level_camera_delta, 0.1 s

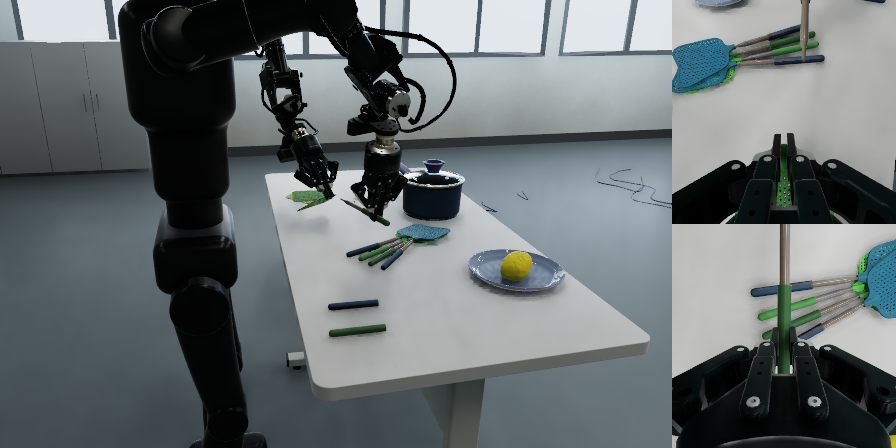R 87 396 1138, -6 97 25, 87 -7 49, 13. L -19 419 1362, 41 70 -58, -83 4 -55, 8. Camera 509, 0 35 94, 100 0 0

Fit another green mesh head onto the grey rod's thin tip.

R500500500500500500487 L501499481497505496492
